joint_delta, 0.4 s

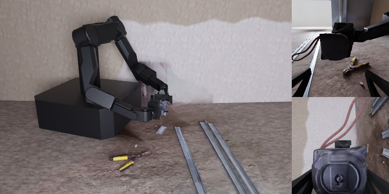R joints -21 22 23 -54 -117 21 71, 461 -139 259, 22 98 -4, 2 -4 -100, 81. L joints 28 -9 -36 51 -5 -53 34, 435 -48 242, 17 -99 2, -99 -17 -2, 99. Camera 904 -1604 878, -32 88 -34, 94 34 0

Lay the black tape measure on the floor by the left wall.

R500488510494510497496460 L520514491459491506564501
